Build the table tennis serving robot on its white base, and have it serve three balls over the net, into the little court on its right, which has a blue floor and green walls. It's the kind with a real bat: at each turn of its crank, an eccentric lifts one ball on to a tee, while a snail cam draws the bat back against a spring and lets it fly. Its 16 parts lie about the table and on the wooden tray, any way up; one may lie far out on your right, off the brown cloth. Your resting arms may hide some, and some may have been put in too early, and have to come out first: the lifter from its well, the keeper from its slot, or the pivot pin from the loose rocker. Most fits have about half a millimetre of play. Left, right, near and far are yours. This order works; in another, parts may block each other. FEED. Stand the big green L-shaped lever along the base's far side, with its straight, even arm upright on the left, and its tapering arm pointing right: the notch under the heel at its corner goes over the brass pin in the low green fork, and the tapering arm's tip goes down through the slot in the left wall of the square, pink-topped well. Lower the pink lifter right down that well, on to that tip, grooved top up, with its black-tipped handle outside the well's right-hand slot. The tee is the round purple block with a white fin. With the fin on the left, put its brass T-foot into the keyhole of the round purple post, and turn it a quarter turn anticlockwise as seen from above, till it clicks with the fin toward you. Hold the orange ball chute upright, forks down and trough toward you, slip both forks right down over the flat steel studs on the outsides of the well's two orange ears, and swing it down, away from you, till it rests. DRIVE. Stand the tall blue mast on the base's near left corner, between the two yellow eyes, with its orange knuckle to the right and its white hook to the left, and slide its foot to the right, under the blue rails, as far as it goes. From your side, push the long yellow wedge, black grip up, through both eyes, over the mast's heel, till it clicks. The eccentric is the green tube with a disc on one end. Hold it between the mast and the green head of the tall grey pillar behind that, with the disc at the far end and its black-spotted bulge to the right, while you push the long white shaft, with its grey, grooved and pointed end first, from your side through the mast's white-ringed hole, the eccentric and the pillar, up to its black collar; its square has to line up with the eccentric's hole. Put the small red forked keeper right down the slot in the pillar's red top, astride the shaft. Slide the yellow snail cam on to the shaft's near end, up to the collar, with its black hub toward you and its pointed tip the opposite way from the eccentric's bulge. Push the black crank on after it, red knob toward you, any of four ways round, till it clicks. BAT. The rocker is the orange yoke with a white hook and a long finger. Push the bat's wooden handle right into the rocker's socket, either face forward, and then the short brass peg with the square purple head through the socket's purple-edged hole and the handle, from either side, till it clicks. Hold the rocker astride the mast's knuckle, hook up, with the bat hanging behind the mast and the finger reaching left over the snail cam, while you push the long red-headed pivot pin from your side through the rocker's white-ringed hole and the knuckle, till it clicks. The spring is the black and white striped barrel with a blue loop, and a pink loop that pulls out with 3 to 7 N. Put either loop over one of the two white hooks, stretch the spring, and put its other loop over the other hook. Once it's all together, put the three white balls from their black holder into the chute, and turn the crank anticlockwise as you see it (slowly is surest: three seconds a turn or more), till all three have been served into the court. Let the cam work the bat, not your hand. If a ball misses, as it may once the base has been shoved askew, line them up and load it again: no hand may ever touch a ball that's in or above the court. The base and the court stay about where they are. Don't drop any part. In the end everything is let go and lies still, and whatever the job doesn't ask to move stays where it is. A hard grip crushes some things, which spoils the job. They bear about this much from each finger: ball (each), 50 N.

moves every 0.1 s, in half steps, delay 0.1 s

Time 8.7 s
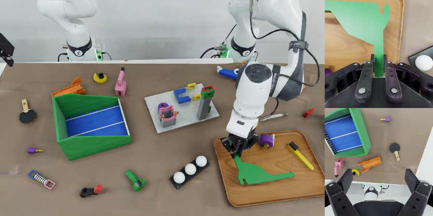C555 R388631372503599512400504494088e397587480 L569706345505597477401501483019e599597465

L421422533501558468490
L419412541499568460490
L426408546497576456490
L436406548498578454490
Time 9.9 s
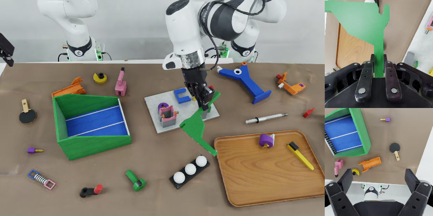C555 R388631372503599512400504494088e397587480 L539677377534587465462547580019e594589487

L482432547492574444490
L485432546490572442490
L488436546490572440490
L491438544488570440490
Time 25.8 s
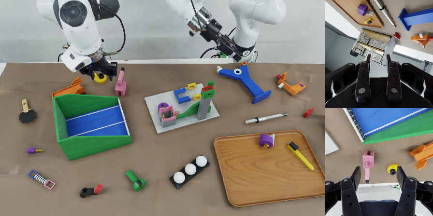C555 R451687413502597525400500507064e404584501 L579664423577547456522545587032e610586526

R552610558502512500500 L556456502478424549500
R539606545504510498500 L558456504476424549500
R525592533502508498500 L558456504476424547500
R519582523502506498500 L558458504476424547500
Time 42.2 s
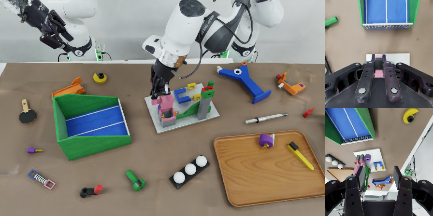C555 R422644413545589503490502599054e401589530 L496681386473596492469499595015e587592483

R398472509501502530500 L515520480498496492490
R430480504501502520500 L515510482498496494490
R456488501502500514500 L513506482498496494490
R474494499502500510500 L513506484498496494490
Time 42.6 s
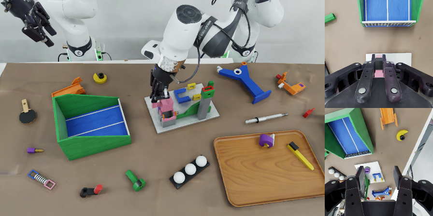C555 R412641414536593502492501600054e402589531 L496683386474596492469499595015e585592482

R480496499504498508500 L513508484498496494490
R480496499504498508500 L510506486498498494490
R480496499504498508500 L506506490
R484496495502500506500 L500506494
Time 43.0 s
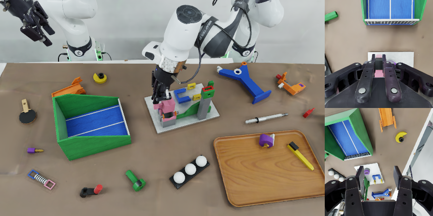C555 R411641415534594502491501600054e402589531 L498683384476597491468501595015e585592482

R490496494 L498504496
R496500494 L498504498
R498502494
R500504494
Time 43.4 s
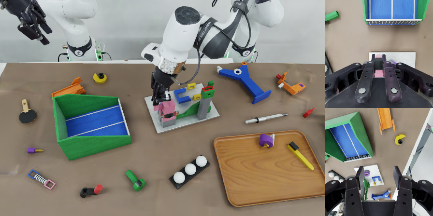C555 R409641415533594502491501600054e402589531 L497684383477597491468501595015e585593481

R500504494 L502498502
R500502496 L502498502
hold
hold
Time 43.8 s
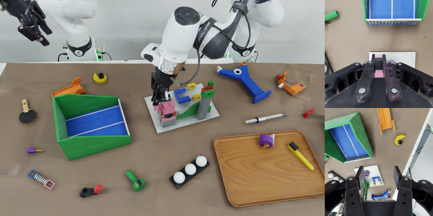C555 R409641414533595503491500600054e403589530 L497684383477597491468501595015e585593481

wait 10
L502504504
L504510504500498498490
L504510504
L502510504
L500508504
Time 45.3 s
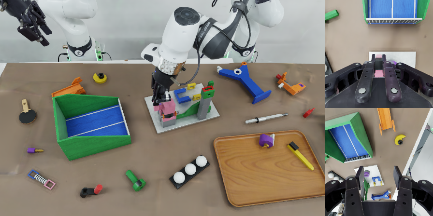C555 R409641414533594503491500600054e402589530 L498684383477597491468501595015e585593481

L500506504
L500506504
L500506504
L500506504
L498504502
hold
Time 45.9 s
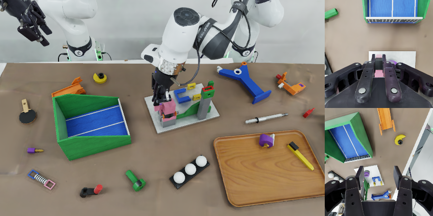C555 R409641414533594503491500600054e402589530 L498685384478597491467501594015e585593481

hold
hold
hold
hold
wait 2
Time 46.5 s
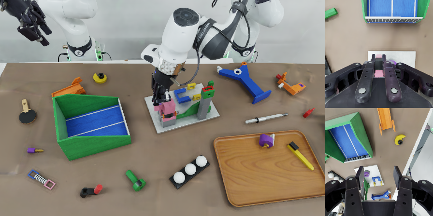C555 R409641414533595503491500600054e403589530 L498685384478597491467501594015e585593481

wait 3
L500500500500502498490
L500502498
L498504498
L498506498
L500510498
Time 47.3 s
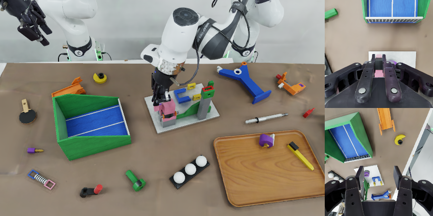C555 R409641414533594503491500600054e403589530 L498686384478597491467502595015e584593481

L500512498
L500514498
L498516498
L498516496
L498514496
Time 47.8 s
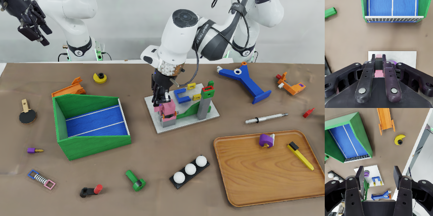C555 R409641414533595503491500600054e403589530 L498687384479597491467502595015e584593481

L498514498
L498514498
L500514500
L498516500
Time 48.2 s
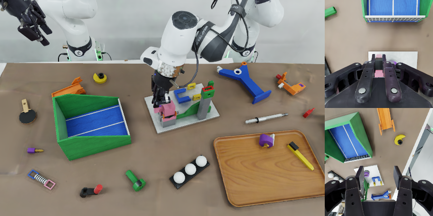C555 R409641414533595503491500600054e403589530 L498688384479597491467502594015e584594480

L498518500
L498522500
L500522500
L500524500
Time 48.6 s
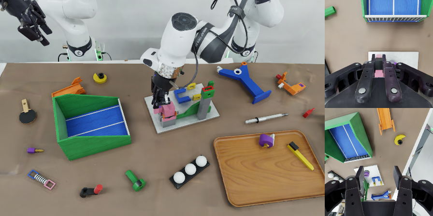C555 R409641414533595503491500600054e403589530 L498690384479597490467502594015e583594480

L500526500
L500522500
L500524500
L500524500
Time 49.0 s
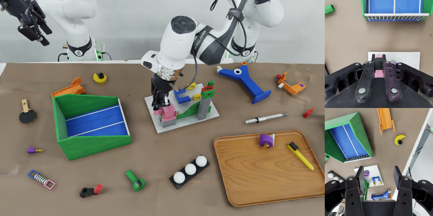C555 R409641414533595503491500600054e403589530 L498693384479597490467503594015e583594480

L500524500
L500526500
L500526500
L500524500
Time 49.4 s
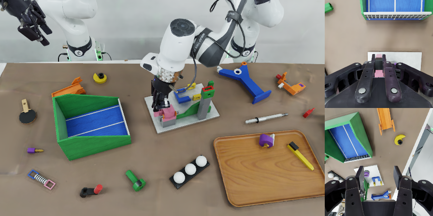C555 R409641414533595503491500600054e403589530 L498695384479597490467503594015e582595479

L500524500
L500526500
L500522500
L500524500
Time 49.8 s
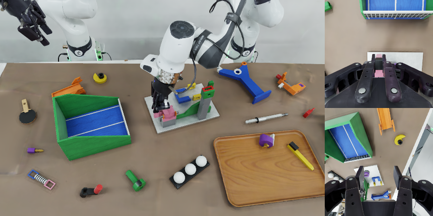C555 R409641414533595503491500600054e403589530 L498696384480597490467503594015e582595479

L500526500
L500530500
L500532500
L500534500
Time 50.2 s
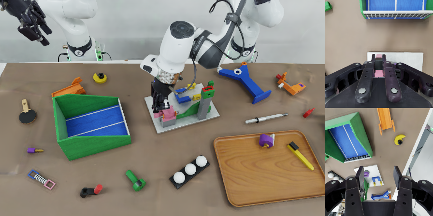C555 R409641414533595503491500600054e403589530 L498697384479597489467503594015e581595479

L500534500
L500536500
L500536500
L500528500
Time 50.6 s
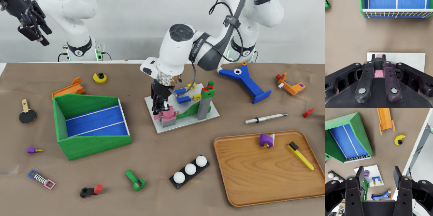C555 R409641414533595503491500600054e403589530 L498700384480597489467504594015e581596478

L500526500504502502490
L500524500504502504490
L500522500504502504490
L500524500504502504490
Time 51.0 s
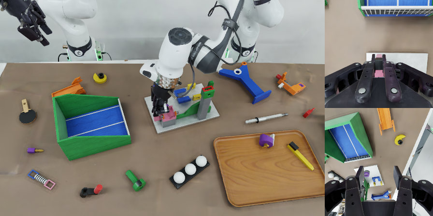C555 R409641414533595503491500600054e403589530 L498703384480597489467504594015e580596477

L500526500504502504490
L500528500506502504490
L500532500506502504490
L500536500506502504490
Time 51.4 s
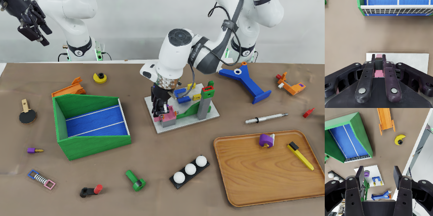C555 R409641414533595503491500600054e403589530 L498704384481597489467504594015e580597477

L500538500506502504490
L502540502506502504490
L502546502506502504490
L502550502506502504490
L500500500500500500490
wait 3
L500500500500500500514
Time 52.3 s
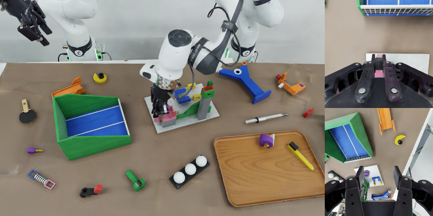C555 R409641414533595503491500600054e403589530 L498704383480597489467504594015e579597477

L500500500500500500513
L500500500500500500513
L500500500500500500505
hold
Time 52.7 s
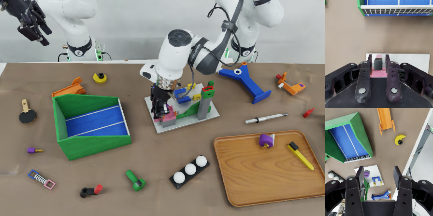C555 R409641414533595503491500600054e403589530 L497704383480597489467504594028e579597477

hold
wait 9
L504480502
L508460504
L514430508
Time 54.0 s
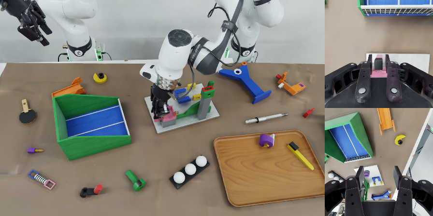C555 R409641414533595503491500600054e403589530 L498703383480597488467505594028e580596478

L522406513502498498500
L550410506510490492513
L574424496515480484513
L613450478521472479521
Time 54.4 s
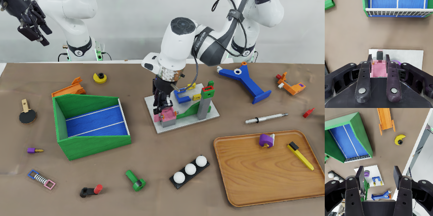C555 R409641414533595503491500600054e403589530 L503691384484598490463503593040e584594480

L637472462523468477510
L656490451523466475517
L662498447523466475508
L662504445523466475515
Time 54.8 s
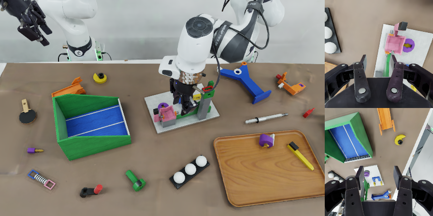C555 R409641414533595503491500600054e403589530 L527688378497600499447499585058e588593478

L658512443523464477507
L654518439525464477514
L652524439525464477507
L652526437525464475509
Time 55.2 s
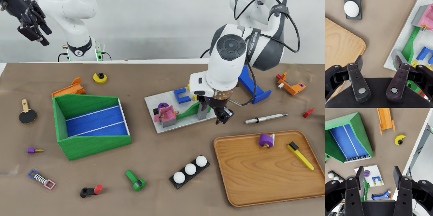C555 R409641414533595503491500600054e403589530 L554689370508599512431497572072e590596472

L652528437525464475500
L650532437525462475500
L648534439525462475500
L640538443525462475500
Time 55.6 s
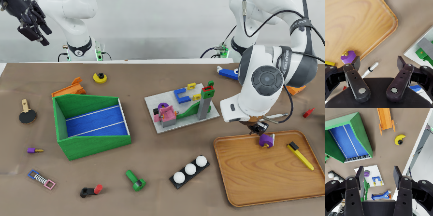C555 R409641414533595503491500600054e403589530 L581694363516595526417498555075e591603460

L630542448525462475500
L601548463525464477500
L575554476525466479500
L536556491516478487500
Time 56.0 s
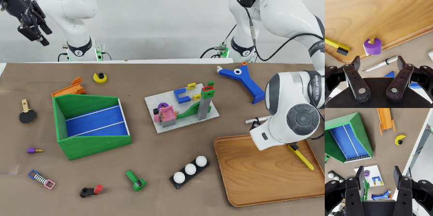C555 R409641414533595503491500600054e403589530 L602700359520589542407504536075e593614448

L508554502510490494500
L488534506
L478512505
L478500501
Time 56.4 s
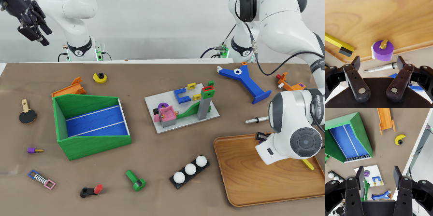C555 R409641414533594503491500600054e403589530 L606707359522586547406507532075e593620442

L478498501
L478498501
L478498501
L480498501
L484498501
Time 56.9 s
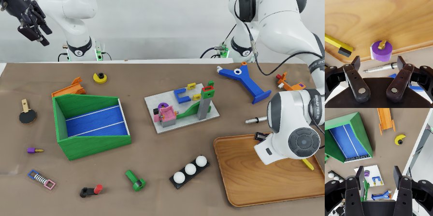C555 R409641414533594503491500600054e403589530 L605707359522586546406507532075e592620442

L492500502
hold
hold
hold
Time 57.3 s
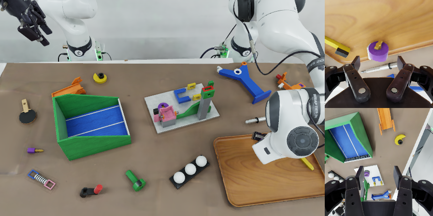C555 R409641414533594503491500600054e403589530 L603707359521586546405506532075e592620443

hold
hold
hold
hold
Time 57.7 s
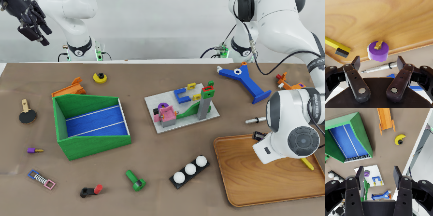C555 R409641414533594503491500600054e403589530 L603707359520586546406505533075e592620443

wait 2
L504514506
L506526512
L509540520
L509548522
L507544524
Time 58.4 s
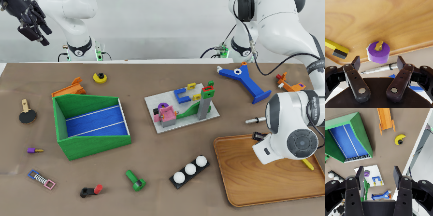C555 R409641414533594503491500600054e403589530 L605712361520586548405505532075e592620443

L503538526
L499524522
L497514520
L496502514
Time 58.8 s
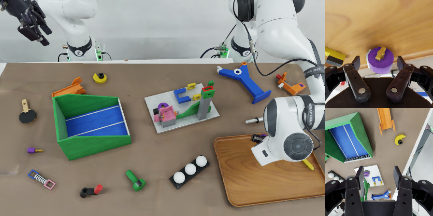C555 R409641414533594503491500600054e403589530 L607718364520585548405505532075e592620443

L494494510494502502500
L494492506494502502500
L494490504
L494492504
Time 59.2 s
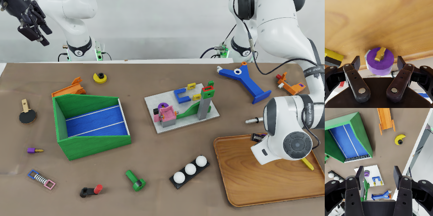C555 R409641414533594503491500600054e403589530 L607719365520586548405504532075e592618444

L494492504
L494494504
L496494504
L500496502500502498460
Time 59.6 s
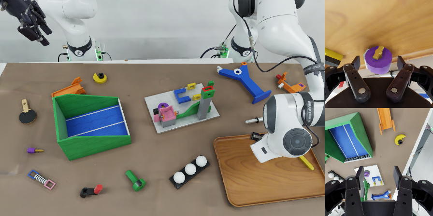C555 R409641414533594503491500600054e403589530 L606718365519587546405504532075e592617445

L504498500500500498460
L506502498500500498460
L506502498500500498460
L502506500502500498460
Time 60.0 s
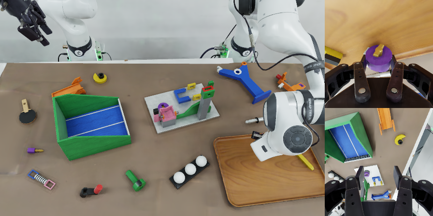C555 R409641414533594503491500600054e403589530 L606717365519587546406504533050e592616446

L502504500502500498460
L502504498502500498460
L502504498
L502504498
L502504498
L502504498
L502504498
L502504498
L502504498
L502504498
L502504498
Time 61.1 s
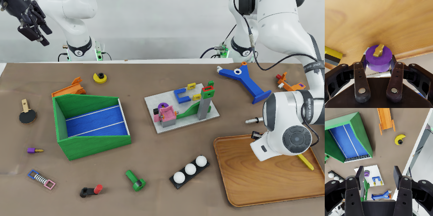C555 R409641414533594503491500600054e402589530 L606717365520587546406504533050e592616446

L502504498
L502504498
L502504498
R506478500496494500500 L502482500
R512456502494488502500 L500458502500500500490
R524422505486476504500 L500422502
R534394511480466505500 L500386500500498502490
R551372518472450511493 L478356511494482512490
R565360524465436515493 L455340523489464524490
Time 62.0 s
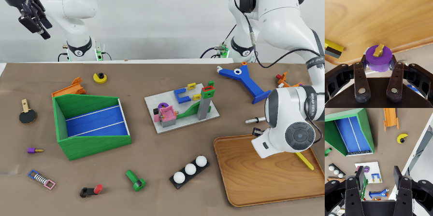C555 R414629414532595498479509597054e401589532 L605707366519587547405503532050e593612449

R577370527459426519490 L420344545489448534490
R581384527457422521500 L392352564491440540490
R579408527457420525494 L371370580497438542490
R575426524457420527500 L359382591501438540490
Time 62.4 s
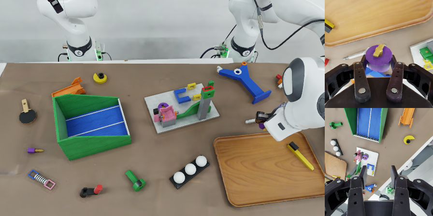C555 R429610417530595488444528578043e399591535 L592686371493590543401490506050e598602459

R573442518455420529495 L351394597507440540490
R572452514451420528500 L349398601511440538490
R574464512449420528495 L347402601515442539490
R574472514449422528500 L349404597519442537490
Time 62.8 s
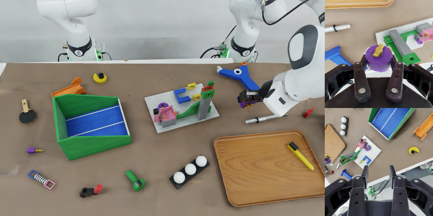C555 R444602421529593477416536541038e395593538 L570672385466584542406474476050e602593473

R574484516449422528495 L349408597523444537490
R572496516449422530500 L349410595525444537490
R572508516447424530495 L349412595529444535490
R572514516445424528500 L349414595533446533490
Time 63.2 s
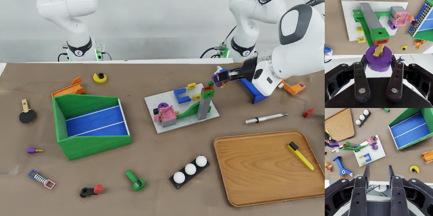C555 R459598423531589467405532496033e390594541 L547660398443572540421466449050e606588486

R572524516445424528500 L357418593537448531490
R569530518443424528500 L367424588537452531490
R569540518441426528500 L383434576537456529490
R571546518441426526500 L398442565535460525490
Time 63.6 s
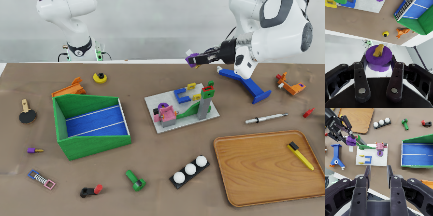C555 R473601426539582458413517453030e383597543 L525652412426556538439469427050e609585497

R571558520439426526500 L420452549533466523490
R571566520439426526500 L435458538529470521490
R569580520437428524500 L459464521519478517490
R569590520435428524500 L478464507512484512490
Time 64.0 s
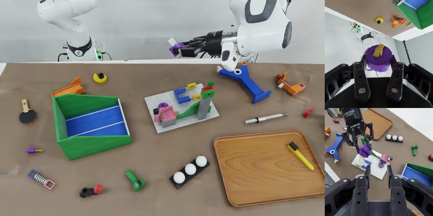C555 R487609428550572453437493423030e376598542 L514651419419546536451478416050e611584502

R563606520437432522500 L490462498506488512490
R557616520439436520500 L494458492502490512490
R545614517447446516500 L494458490502492510490
R540610515454454514500 L494460490500492510490
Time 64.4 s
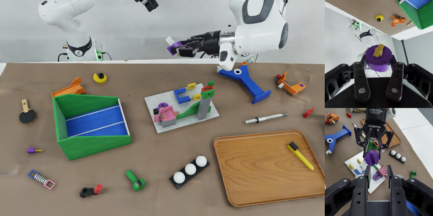C555 R498625431562562451465466413030e369598537 L513651420417544535453479414050e612584504

R532596509464464513500 L496466492500494508490
R530582505470470511500 L498476494500496506490
R522552501480480509500 L500488498
R518528499486486510500
